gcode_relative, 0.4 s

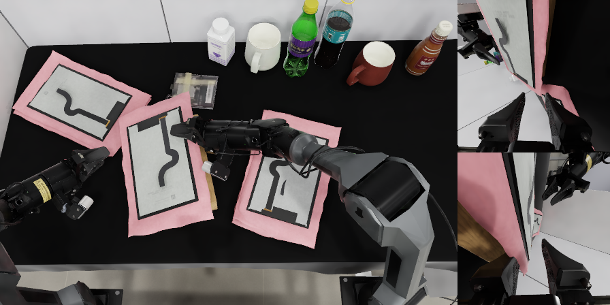R 347 96 117, 26 88 -39, -7 42 90, 33. L 306 275 95, 63 -64 -45, -8 52 -85, 37. Camera -11 -3 857, 39 0 -92, -4 -100 -1

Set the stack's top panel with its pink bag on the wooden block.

T1 G91 G1 X1.2 Y-9.7 Z1.3 A-1.2 B-0.2 C0.1 S59.9
T2 G91 G1 X0.9 Y0.2 Z0.8 A-0.2 B0.1 C0.2 S36.1
